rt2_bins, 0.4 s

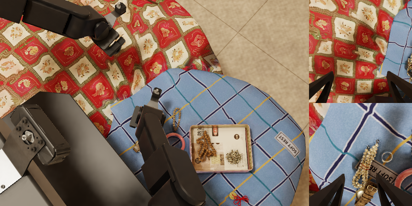R 336 81 50, 2 19 -98, 55 -82 -15, 53. L 387 327 208, 19 2 -98, 12 -99 1, 89. Camera 137 -203 1285, 21 25 -95, 77 -64 0

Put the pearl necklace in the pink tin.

0 128 131 112 128 128 128 121 128 128 128 128 128 128 26
